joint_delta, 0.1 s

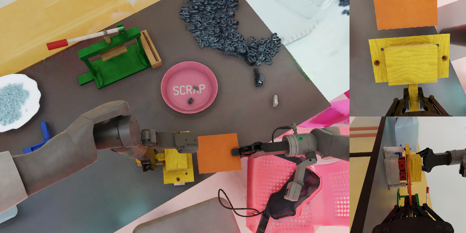R joints 24 70 -77 -78 -71 -32 -73, 287 -211 64, 23 97 1, -1 -1 100, 3. L joints -106 17 118 -101 -62 47 -37, 339 -10 88, -5 -17 -99, -97 25 0, 15. Camera 168 -52 855, 32 -5 -95, -32 -95 -6

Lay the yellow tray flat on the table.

R505524505472511490512497 L457541496460520473472485
